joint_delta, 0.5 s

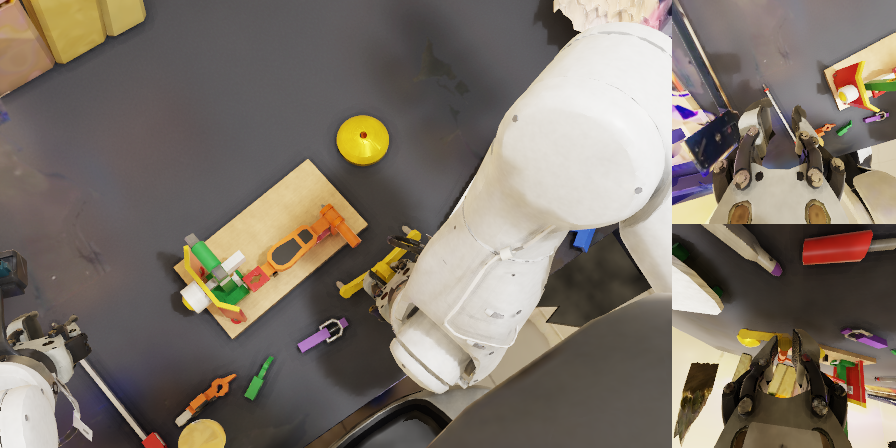R joints 32 -97 -65 -121 -80 -34 33, 324 -120 49, 42 -11 -90, -23 95 -23, 18. L joints -27 -29 38 -111 -13 24 -33, 470 248 177, 47 -17 -87, -34 -94 -1, 25. Camera 208 46 1001, 22 -15 -96, -56 -83 0

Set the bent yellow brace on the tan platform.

R493510501501488488500482 L500500500500500500500501
